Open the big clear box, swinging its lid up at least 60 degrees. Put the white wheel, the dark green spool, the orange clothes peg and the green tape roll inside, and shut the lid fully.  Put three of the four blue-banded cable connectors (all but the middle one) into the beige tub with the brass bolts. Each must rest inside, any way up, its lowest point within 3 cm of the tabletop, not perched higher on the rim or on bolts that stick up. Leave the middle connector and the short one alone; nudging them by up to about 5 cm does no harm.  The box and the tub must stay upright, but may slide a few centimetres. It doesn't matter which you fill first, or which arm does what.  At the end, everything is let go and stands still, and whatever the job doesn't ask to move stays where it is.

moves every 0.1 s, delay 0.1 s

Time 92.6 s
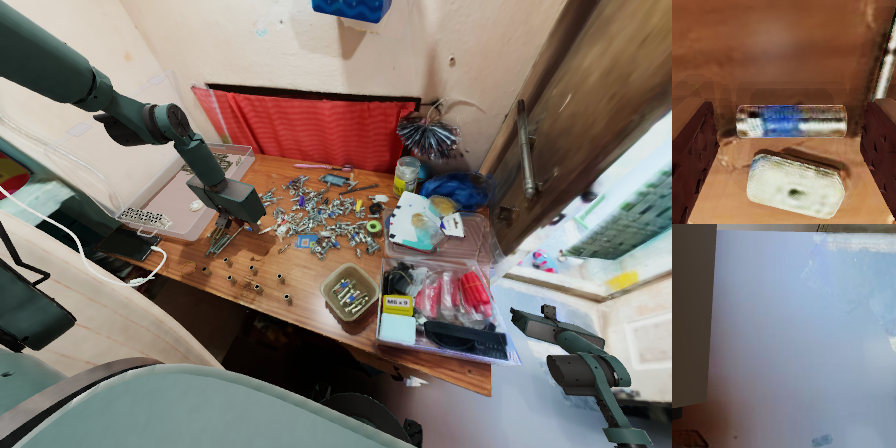C554 R628695296521581555594498466086e595633185 L432614335500600501409499542042e419481295 E520555

L500503500
L500503500
L500502500
hold
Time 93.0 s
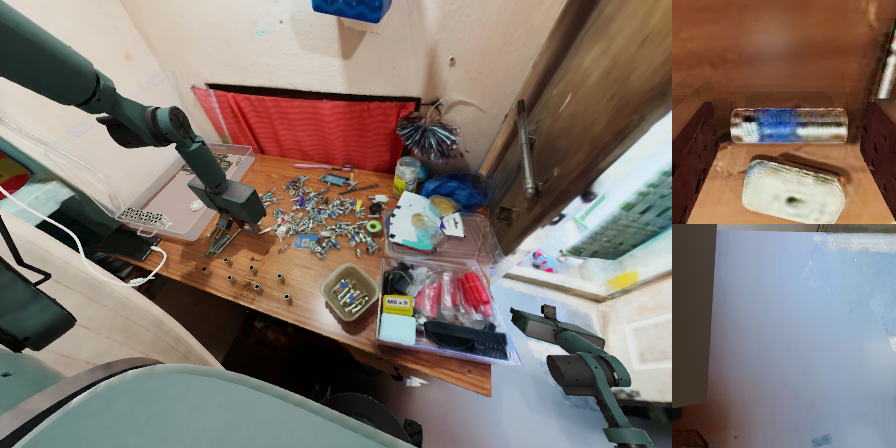C554 R628695296521581555594498466086e595633185 L432615335500600501409499542042e419481295 E520555

hold
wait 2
L500500500500501499460
L500500500500501499460
L500501500500500500469
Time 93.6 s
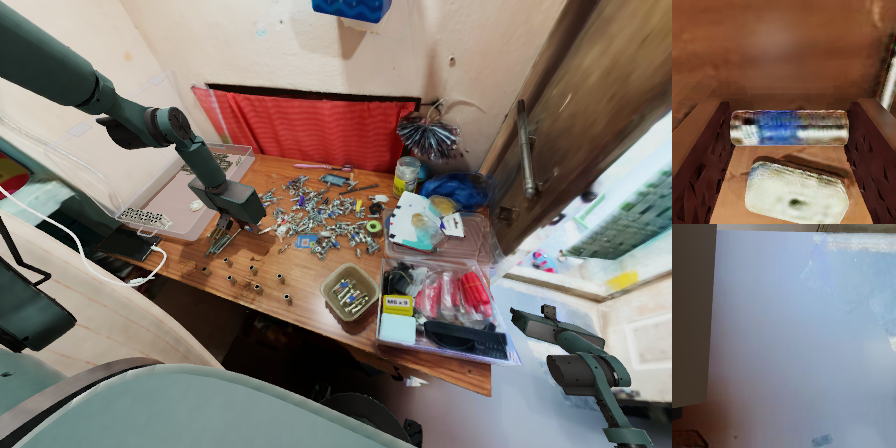C554 R628695296521581555594498466086e595633185 L432615335501600501410500543032e418481295 E520555

L500501500500500500469
L500500500500500500469
L500495500
L500490500
L500476500
L500463500
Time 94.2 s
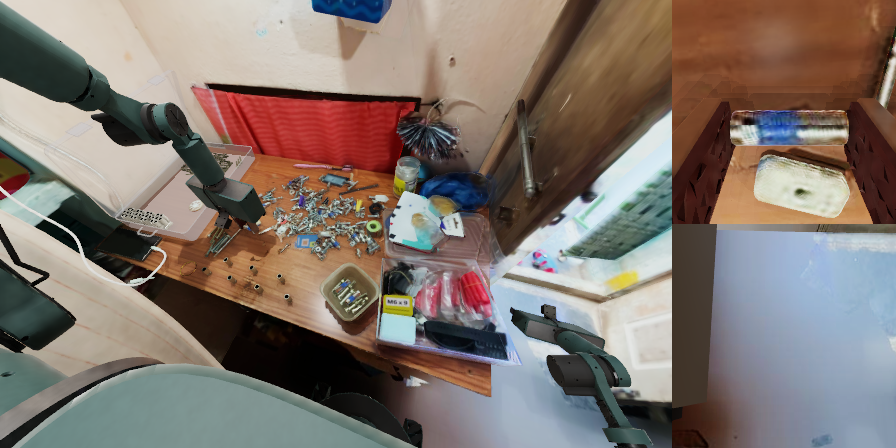C554 R628695296521581555594498466086e595633185 L432612334501600500410501543032e419480292 E520555

L511461493
L522463484
L515479489
L504495498
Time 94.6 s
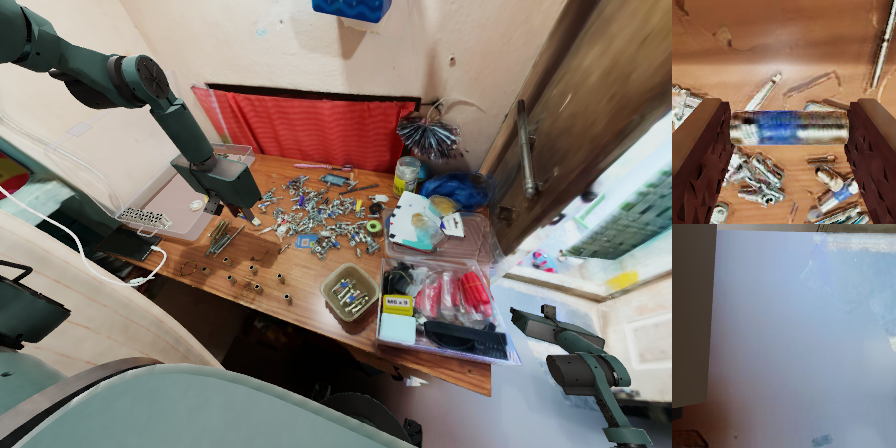C554 R628695296521581555594498466086e595633185 L438596330501600500410500543032e420474280 E520555

hold
hold
L503500500500503500490e501500500
L510501499501511501490e504501500
L520502497501522503490e508503500
